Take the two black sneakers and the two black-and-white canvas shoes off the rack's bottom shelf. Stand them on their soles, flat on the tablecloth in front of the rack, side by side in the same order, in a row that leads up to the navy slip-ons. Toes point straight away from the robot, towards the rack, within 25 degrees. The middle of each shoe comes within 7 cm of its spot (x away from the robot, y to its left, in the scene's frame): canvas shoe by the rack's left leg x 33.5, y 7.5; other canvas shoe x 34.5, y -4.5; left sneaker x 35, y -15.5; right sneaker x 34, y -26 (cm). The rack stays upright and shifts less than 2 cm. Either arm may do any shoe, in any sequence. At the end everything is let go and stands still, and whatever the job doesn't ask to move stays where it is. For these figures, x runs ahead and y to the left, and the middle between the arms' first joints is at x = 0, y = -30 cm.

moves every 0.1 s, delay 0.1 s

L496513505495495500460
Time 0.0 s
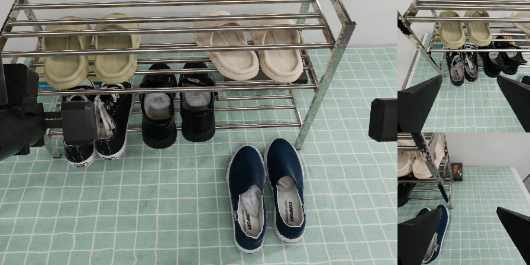C555 R588611338498566575600503500087 L440608336499567574600501501087

L492526510490489501460
L486544516483481502460
L484554521478477502478
L482559523476475502500
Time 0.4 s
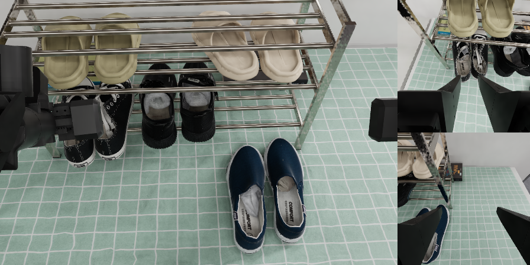C555 R588611338498566575600503500087 L435624342482581556597506523028

L483558522477475502500
L486544516483480502500
L491531511488486501500
L496514506494494500500
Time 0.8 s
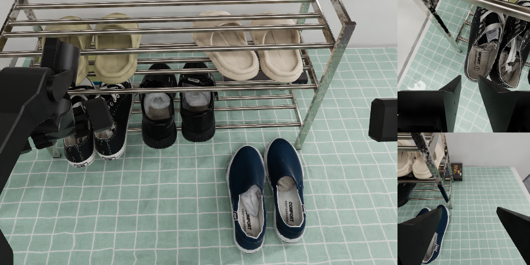C555 R588611338498566575600503500087 L429642349469591529588516544025

L499504502
hold
hold
hold
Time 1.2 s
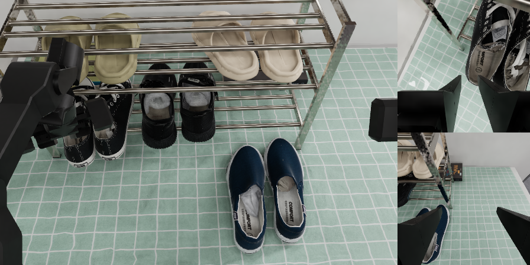C555 R588611338498566575600503500087 L428644350468592524586518547025

L498507503
L495514505
L493520506
L493521507
L494519506
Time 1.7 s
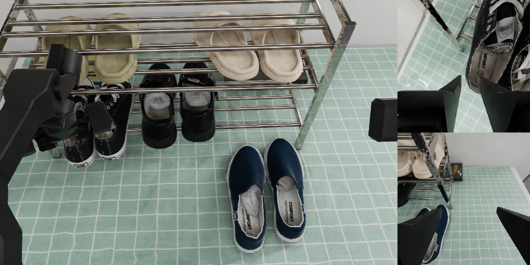C555 R588611338498566575600503500087 L426650351468591524586518547025

L495516505
L498509503
L500504501
hold
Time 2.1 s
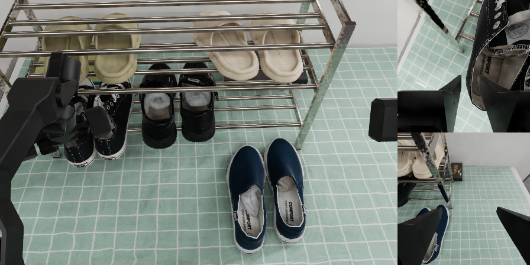C555 R588611338498566575600503500087 L425655353468592524586518547025

hold
hold
L500500500500500500475
L500499500501500500475
L500499500500500500489
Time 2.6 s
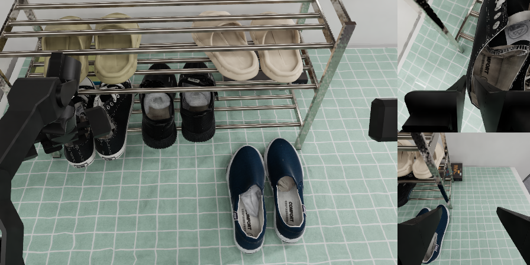C555 R588611338498566575600503500087 L425655353468592524586518547004

hold
L500493500
L500487500
L500489500
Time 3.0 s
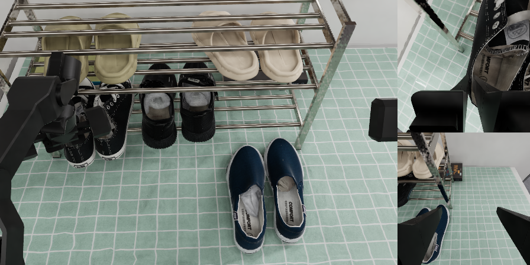C555 R588611338498566575600503500087 L425653352468592523587518547004

L500495501
hold
hold
L500498501
L500498501
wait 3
L500500488501500499497
L500501478
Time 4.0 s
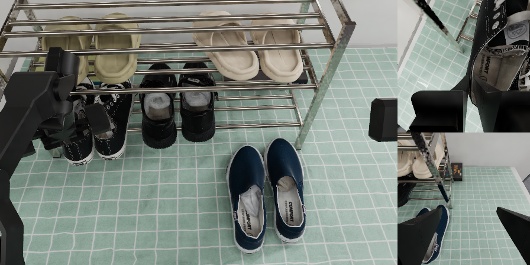C555 R588611338498566575600503501087 L425652352468592524587518547004

L500503461500500498497
L499502450
L500502442
L500502441
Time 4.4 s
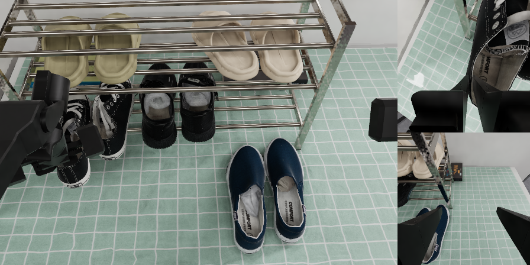C555 R588611338498566575600503501087 L425652336470592525587516547004

L500503440
L499502440
L498502448
L497502457500501500497
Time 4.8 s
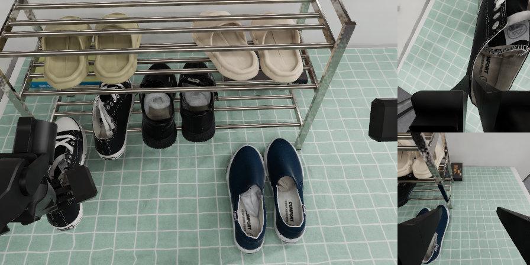C555 R588611338498566575600503501087 L425652312470592525587515547004

L485501470500505500497
L475501480500507500497
L472508489499508500497
L475515494499508500497
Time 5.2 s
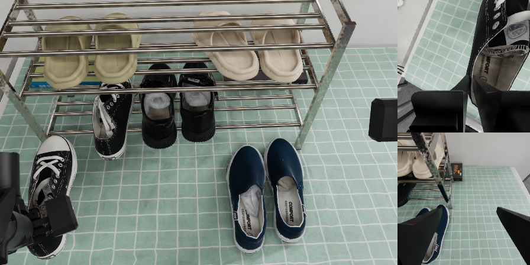C555 R588611338498566575600503501087 L419652301472592527590515541004

L485526497498505499497
L495534499498502500497
L500533500
L500528499498500500497
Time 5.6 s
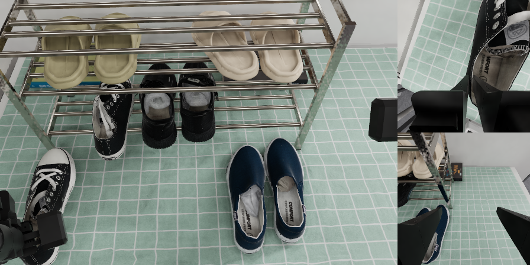C555 R588611338498566575600503501087 L414663300475593527592515536004

L500522500
L501518500
L500510500
L500504499
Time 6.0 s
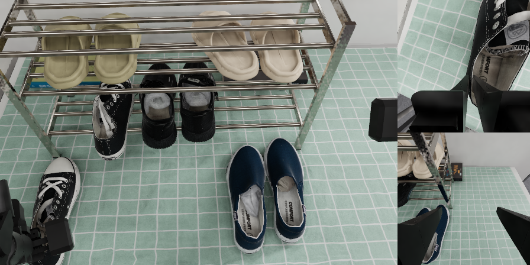C555 R588611338498566575600503501087 L414671299474593526592515536004

hold
hold
hold
L501501500500500499523
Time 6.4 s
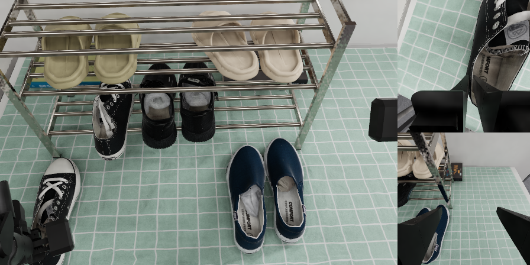C555 R588611338498566575600503501087 L414671299474593526592515536004

L501500500500500499523
L503488499500500500519
L504477497
L508469501
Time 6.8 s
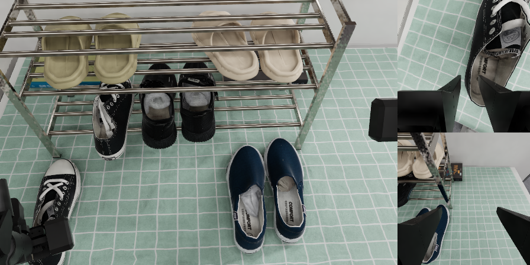C555 R588611338498566575600503501087 L415666299475593527592515535026

L510467505
L515474518502500500500
L517481529502500501500
L522483542503500501500
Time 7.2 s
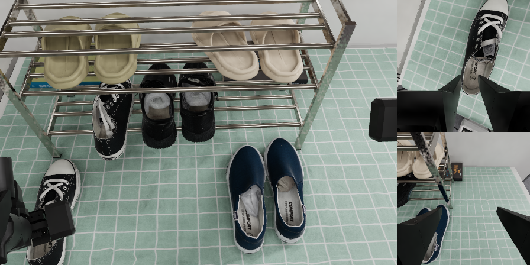C555 R588611338498566575600503501087 L419656304474592528592515536026

L526480549503500501500
L528479552504501501500
L527478552504500502500
L527481553503500502500
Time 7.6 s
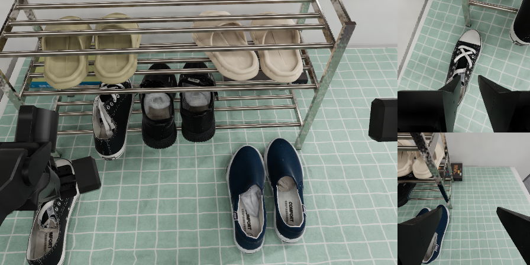C555 R588611338498566575600503501087 L430647327471590534592516536026

L528483554503500501500
L526492553503501501500
L524499552503500501500
L518503539
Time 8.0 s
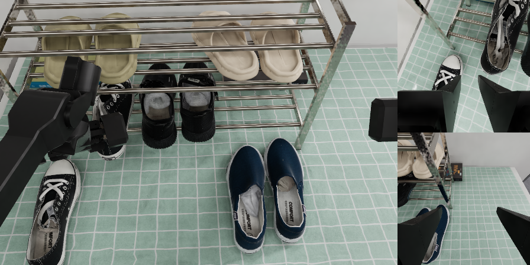C555 R588611338498566575600503501087 L439643346470588537592517536026

L512504527
L505503513
L502502504
hold
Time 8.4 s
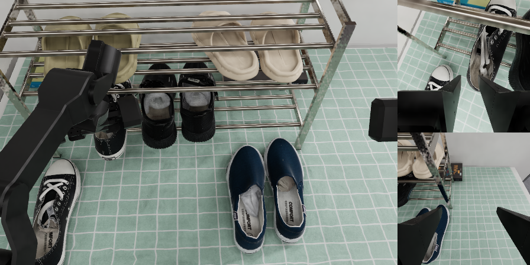C555 R588611338498566575600503501087 L443644356469587538592517536026

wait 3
L497509504
L495518508
L493524509
L494523510
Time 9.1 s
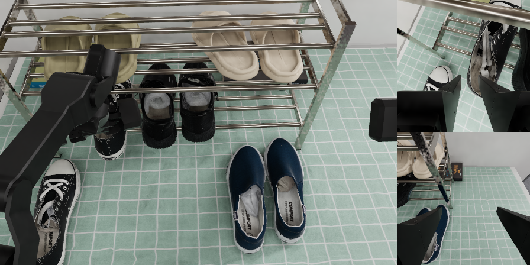C555 R588611338498566575600503501087 L442649358469587538591517537026

L496520509
L496518507
L498510504
L500504501
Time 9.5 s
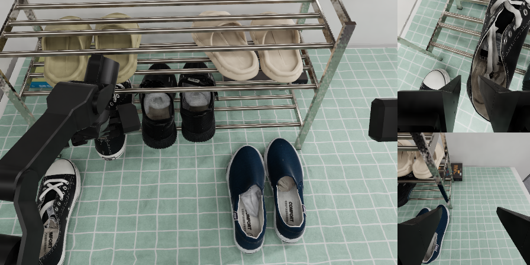C555 R588611338498566575600503501087 L440656361469587538591516537026

hold
hold
L500500500500500500474
L500500500500500500474
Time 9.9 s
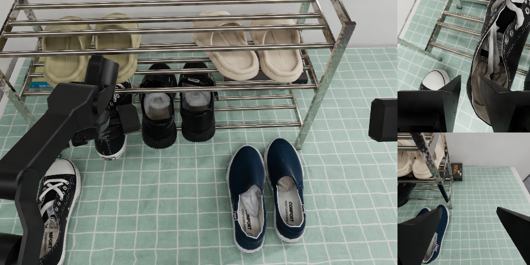C555 R588611338498566575600503501087 L439657361469587538591516537019

L500500500500500500489
hold
L500494500
L500488500
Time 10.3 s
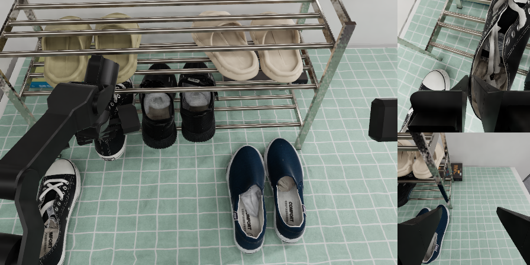C555 R588611338498566575600503501087 L439657361469588537591517537005

L500491501
L500495501
L500498501
L500498500
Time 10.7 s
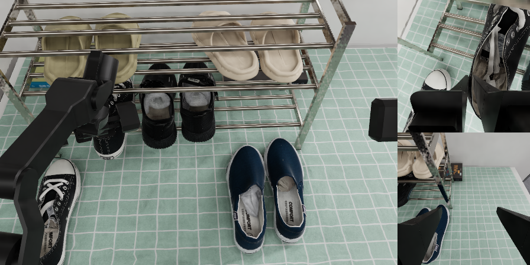C555 R588611338498566575600503501087 L440655361469588537592517536005

hold
hold
L500498501
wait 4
L500501488
L500501475501500498496
L500502457
L500502446
L498502440
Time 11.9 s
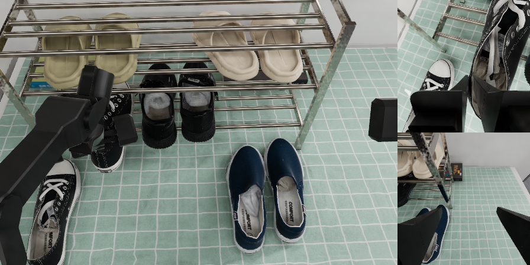C555 R588611338498566575600503501087 L440654349471588538592515536005

L496502438500501500496
L491502438500503500496
L488502439500505500496
L488507449499505500496
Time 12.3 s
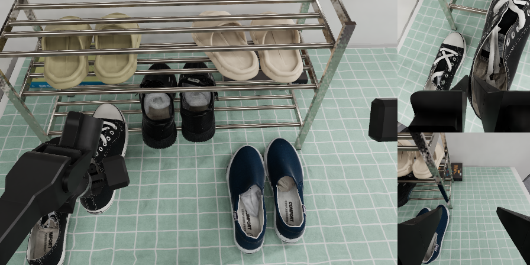C555 R588611338498566575600503501087 L438654324472587539593514534005

L490511459499504500496
L494524475
L498535487498502500496
L499536495
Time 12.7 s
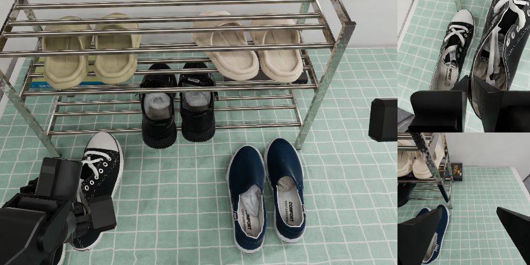C555 R588611338498566575600503501087 L435660310474588540594515530005

L500530499498500500496
L500524500
L500519499
L500510500
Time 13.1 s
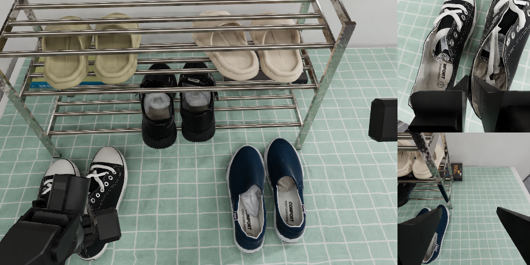C555 R588611338498566575600503501087 L435671309474589538595515529005

L500504500
hold
hold
hold
L502501500500500500530
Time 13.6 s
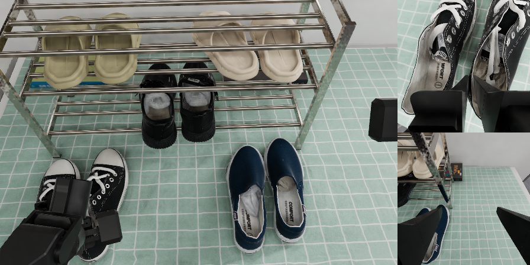C555 R588611338498566575600503501087 L435673309474589538595515529005

L505501501500500500530
L504489499500500500524
L501478496
L502470496499501500500
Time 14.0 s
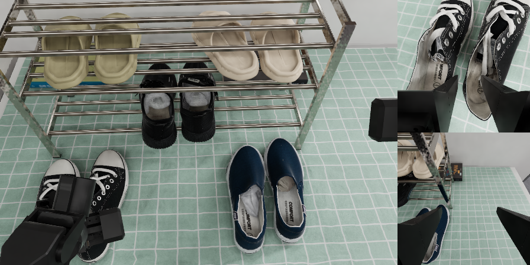C555 R588611338498566575600503501087 L437670309474588539595515529035

L503469497499503501500
L508475503499510503500
L512481509499515505500
L518484517499522507500
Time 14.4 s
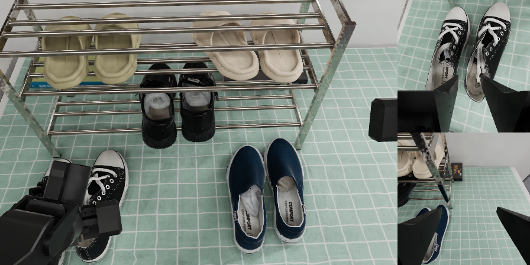C555 R588611338498566575600503501087 L439658310476588541596517521035

L521484522498527509500
L524484525498531510500
L525484526499532510500
L526484526499532510500
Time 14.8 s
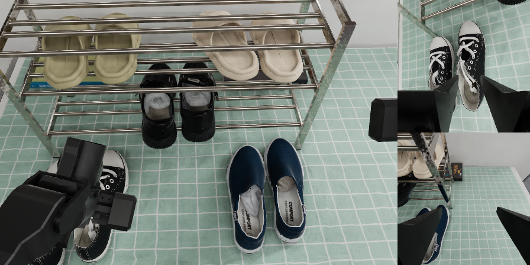C555 R588611338498566575600503501087 L448652319483586548595528484035

L525483526499532510500
L525483527499532510500
L525483526498533511500
L526484526498533511500
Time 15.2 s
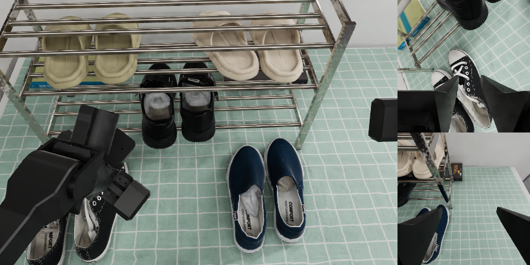C555 R588611338498566575600503501087 L459645330495585552574538445035

L526483526499533510500
L527487528499532510500
L528489531499532510500
L529497536498530510500
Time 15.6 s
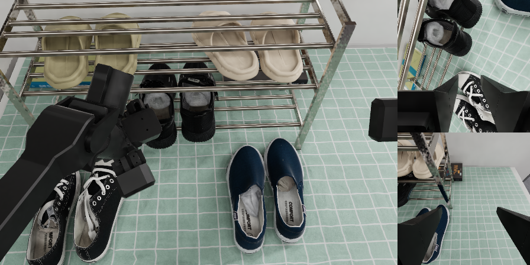C555 R588611338498566575600503501087 L469639341507586550537544418035

L529502540498528509500
L522505532499521507500
L515505522499515505500
L507504510499507502500
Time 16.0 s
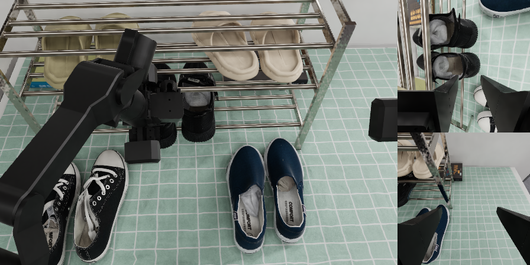C555 R588611338498566575600503501087 L479639354515588545502545411035

L502503503
L500503499
L500502499
L500503499
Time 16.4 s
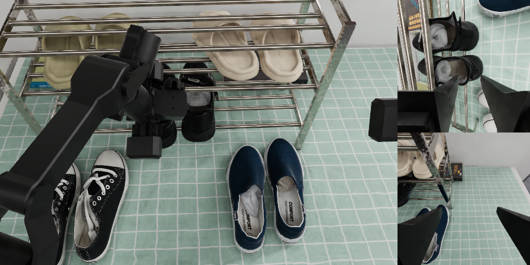C555 R588611338498566575600503501087 L480640356515589544498544410035

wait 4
L500511505497499500500
L499521510495499500500
L499524511495499500500
L501522509496500500500
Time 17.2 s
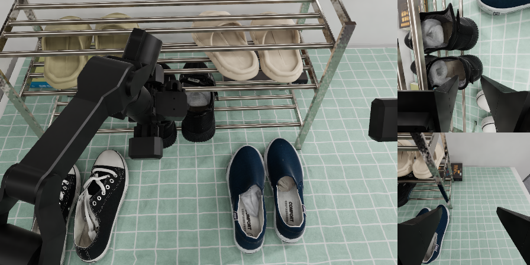C555 R588611338498566575600503501087 L479645358515591539499540408035

L501512506
L501504502
hold
hold
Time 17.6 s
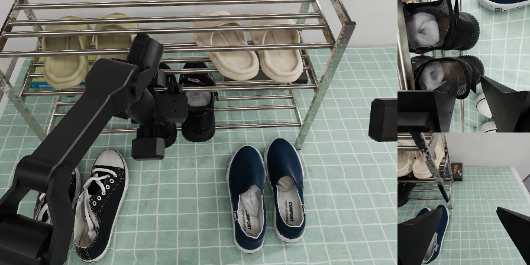C555 R588611338498566575600503501087 L480650360515592537499537407035

hold
L500499501500500500466
L500499500500499500466
L500499500500499500482
L500500500500500500492
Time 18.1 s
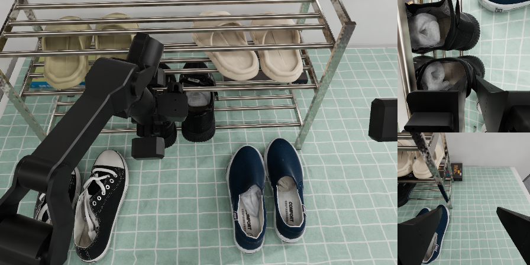C555 R588611338498566575600503501087 L480649360515592537500537407009

L500497500500500500492
L500495500500500500492
L500495500
L500497501
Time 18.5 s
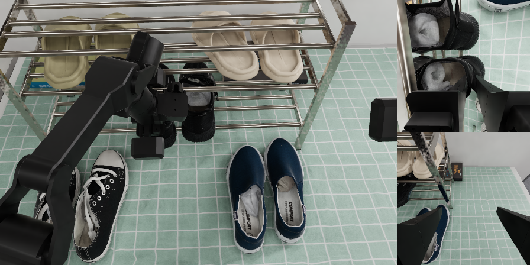C555 R588611338498566575600503501087 L480649359515592536499537407009

L500498501
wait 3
L500500489502500500492
L500500478
L500502465502500500492
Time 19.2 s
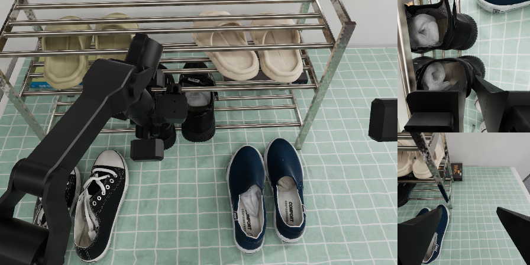C555 R588611338498566575600503501087 L480649357515592537499538407009

L500501458
L500502452
L500501450
L499500445
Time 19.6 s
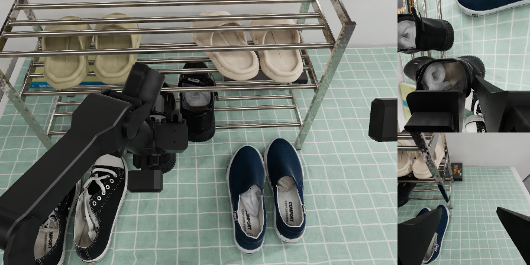C555 R588611338498566575600503501087 L480649339515591539499539408009

L498501440500501500492
L498501439501502500492
L496502441500502500492
L496505451500502500492
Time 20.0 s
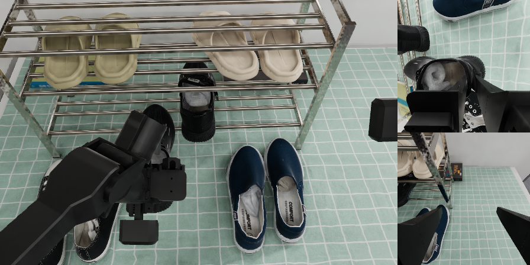C555 R588611338498566575600503501087 L480648313516590540497541409009

L497509460
L498522477499501500492
L499532488498501500492
L499533496497500501492
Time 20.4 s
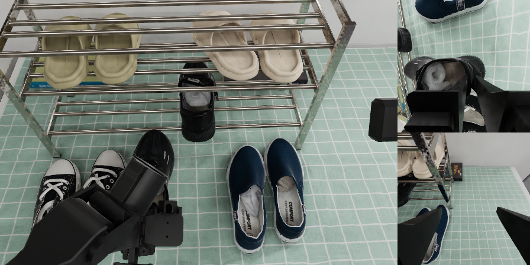C555 R588611338498566575600503501087 L479656302516591538496539408009

L500528498
L500522500
L500519500
L500510500
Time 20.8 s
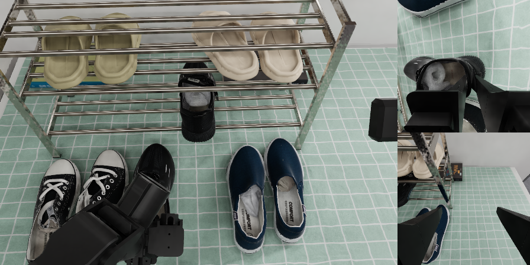C555 R588611338498566575600503501087 L479664301516592537495538408009

L500503500
hold
hold
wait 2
L500501500500500500526
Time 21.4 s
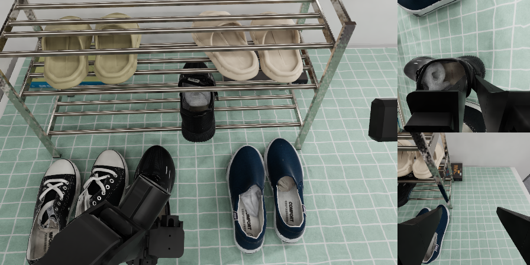C555 R588611338498566575600503501087 L479665301516592537495538408009

L500500500500500500526
L499488498500500500522
L498477497
L500471502
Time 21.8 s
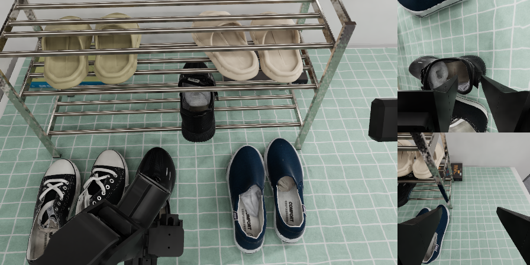C555 R588611338498566575600503501087 L479662301516591537495538408035

L503470509501498499500
L509476522501497499500
L514483532502496499500
L519484544503494498500
